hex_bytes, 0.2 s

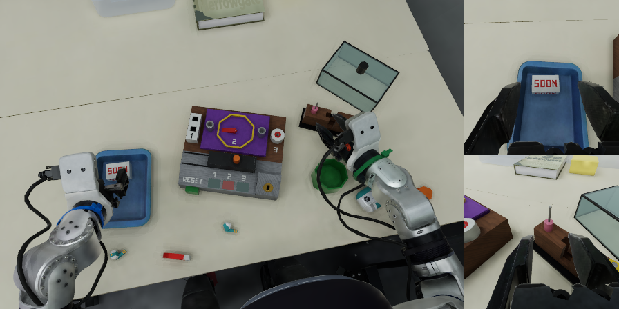R 189 622 298, -45 34 83, 88 0 48, 33. L -226 593 184, -9 64 77, 99 -1 13, 57. Camera 686, 0 94 35, 100 0 0

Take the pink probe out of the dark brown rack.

80280595E83C80080797A8057FA7FC80180B80D4E2
